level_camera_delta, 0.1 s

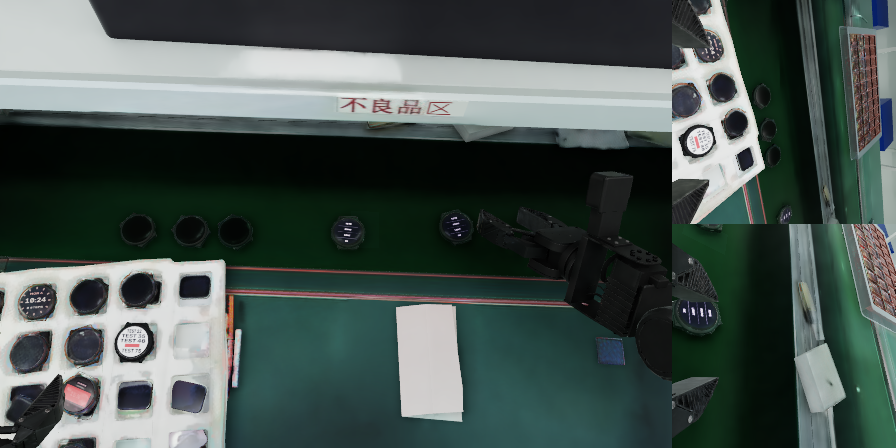R 256 823 349, -39 64 66, 92 34 21, 70. L -353 680 113, 25 59 77, 96 -3 -29, 108. Camera 878, 0 93 38, 100 0 0

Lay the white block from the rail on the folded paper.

R506501569510498484519
